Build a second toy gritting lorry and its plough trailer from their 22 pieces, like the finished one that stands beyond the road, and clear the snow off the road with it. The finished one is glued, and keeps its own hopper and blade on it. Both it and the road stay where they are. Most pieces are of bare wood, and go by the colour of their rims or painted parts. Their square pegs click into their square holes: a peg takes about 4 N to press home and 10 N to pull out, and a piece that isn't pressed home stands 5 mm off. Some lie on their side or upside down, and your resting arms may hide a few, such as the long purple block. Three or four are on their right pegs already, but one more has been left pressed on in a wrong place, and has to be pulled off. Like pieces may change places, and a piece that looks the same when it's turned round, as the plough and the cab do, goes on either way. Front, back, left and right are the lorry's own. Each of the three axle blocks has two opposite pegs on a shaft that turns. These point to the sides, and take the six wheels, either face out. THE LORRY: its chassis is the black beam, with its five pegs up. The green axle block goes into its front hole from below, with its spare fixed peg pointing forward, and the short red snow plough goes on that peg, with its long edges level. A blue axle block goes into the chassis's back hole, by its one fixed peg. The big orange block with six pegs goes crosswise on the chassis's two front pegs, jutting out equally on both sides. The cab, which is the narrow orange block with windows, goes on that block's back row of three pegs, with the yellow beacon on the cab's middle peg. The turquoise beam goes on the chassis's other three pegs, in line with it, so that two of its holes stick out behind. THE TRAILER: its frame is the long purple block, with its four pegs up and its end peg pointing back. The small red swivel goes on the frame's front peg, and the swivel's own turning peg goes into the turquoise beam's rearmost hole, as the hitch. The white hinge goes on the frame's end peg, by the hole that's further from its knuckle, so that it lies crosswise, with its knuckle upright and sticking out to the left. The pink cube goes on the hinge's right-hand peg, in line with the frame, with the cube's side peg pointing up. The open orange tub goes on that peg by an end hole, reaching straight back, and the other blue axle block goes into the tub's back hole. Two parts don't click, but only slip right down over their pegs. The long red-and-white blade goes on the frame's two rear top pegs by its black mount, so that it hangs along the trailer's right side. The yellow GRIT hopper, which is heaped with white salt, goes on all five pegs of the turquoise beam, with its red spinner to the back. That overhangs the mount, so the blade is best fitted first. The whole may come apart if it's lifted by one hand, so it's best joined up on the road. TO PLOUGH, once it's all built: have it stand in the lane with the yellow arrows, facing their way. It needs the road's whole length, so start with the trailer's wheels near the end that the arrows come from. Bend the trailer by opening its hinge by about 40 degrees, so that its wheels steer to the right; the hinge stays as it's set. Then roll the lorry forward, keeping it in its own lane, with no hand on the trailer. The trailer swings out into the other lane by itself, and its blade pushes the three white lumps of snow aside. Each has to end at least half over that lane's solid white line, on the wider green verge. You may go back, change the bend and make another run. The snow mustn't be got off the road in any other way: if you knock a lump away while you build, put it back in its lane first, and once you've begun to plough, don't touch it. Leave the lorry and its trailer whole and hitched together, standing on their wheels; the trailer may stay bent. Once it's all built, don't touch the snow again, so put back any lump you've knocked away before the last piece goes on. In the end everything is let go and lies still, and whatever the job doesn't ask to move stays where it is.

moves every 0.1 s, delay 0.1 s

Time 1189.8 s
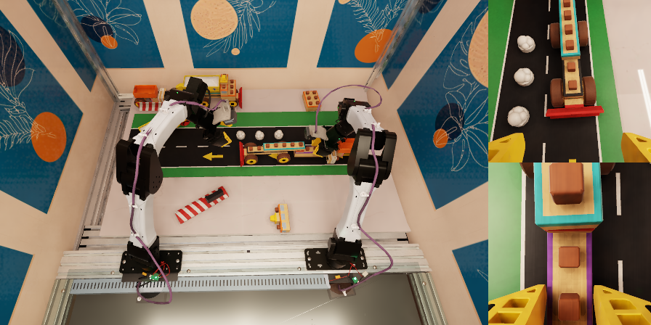C560 R569724395450587498499501600031 L490693392572570501499502400064

R508501500 L495508499498499504500
R506500500 L495508499498499504500
R505500500 L495508499498499504500
R505500500 L495508499498499504500
